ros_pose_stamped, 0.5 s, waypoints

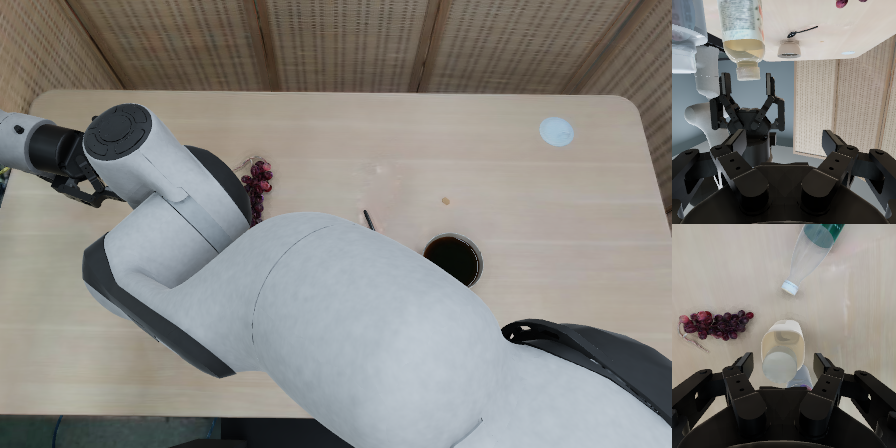R 433 154 182, 1 1 -100, -98 17 -1, 68. L 519 249 249, -20 -98 -4, 98 -20 0, 85. Camera 194 -69 894, 35 1 -94, 3 -100 0
right_pose: {position: {x: 0.4326, y: 0.1535, z: 0.1821}, orientation: {x: -0.643, y: 0.766, z: 0.001, w: 0.010}}
right_gripper: {position: 0.0678}
left_pose: {position: {x: 0.5188, y: 0.2488, z: 0.2487}, orientation: {x: 0.558, y: 0.456, z: -0.536, w: 0.440}}
left_gripper: {position: 0.0849}

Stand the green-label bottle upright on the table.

right_pose: {position: {x: 0.4306, y: 0.1604, z: 0.1829}, orientation: {x: -0.643, y: 0.765, z: 0.009, w: 0.001}}
right_gripper: {position: 0.0676}
left_pose: {position: {x: 0.5168, y: 0.2488, z: 0.2487}, orientation: {x: 0.557, y: 0.458, z: -0.536, w: 0.439}}
left_gripper: {position: 0.0850}
